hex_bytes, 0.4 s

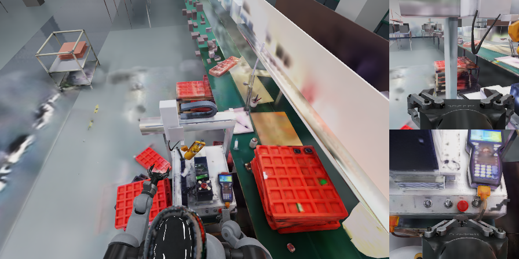R 144 1285 344, -4 87 50, 100 0 8, 0. L -244 1091 610, 19 26 95, 98 0 -20, 102. Camera 1282, -2 76 64, 100 2 0

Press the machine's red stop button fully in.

8027FD8307FF8037FDFFF800800800800800800000
